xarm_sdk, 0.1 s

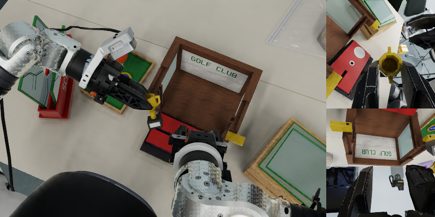R 255 -16 198, 63 21 -75, -30 95 2, 39. L 269 86 184, 7 -93 -36, -64 -32 70, 24. Camera 99 -34 681, 32 17 -93, 46 -89 0
right.set_servo_cartesian([254.7, -15.7, 198.0, 178.4, 41.7, -163.8])
right.set_gripper_position(402)
left.set_servo_cartesian([268.7, 85.5, 184.0, 117.0, -38.5, -13.3])
left.set_gripper_position(241)

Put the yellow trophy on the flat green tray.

right.set_servo_cartesian([258.4, -33.1, 197.5, 166.3, 32.3, -188.3])
right.set_gripper_position(410)
left.set_servo_cartesian([238.5, 135.9, 158.5, 128.7, -41.4, -21.3])
left.set_gripper_position(135)
